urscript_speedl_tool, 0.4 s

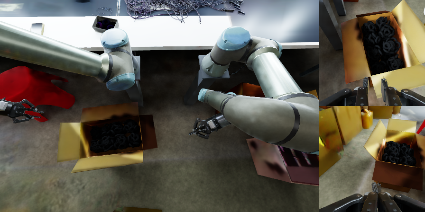R 215 779 79, -72 63 -30, -39 -1 92, 0. L -673 753 178, 58 81 -5, -10 1 -100, 24. Camera 1296, 3 95 30, 100 -3 0

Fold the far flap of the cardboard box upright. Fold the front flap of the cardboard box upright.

speedl(in_tool([-0.055, 0.131, 0.263, -0.22, 0.00, 0.18]), a=5) # right
rq_move(255) # right
speedl(in_tool([-0.108, 0.163, 0.088, 0.18, 0.01, -0.26]), a=5) # left
rq_move(185) # left
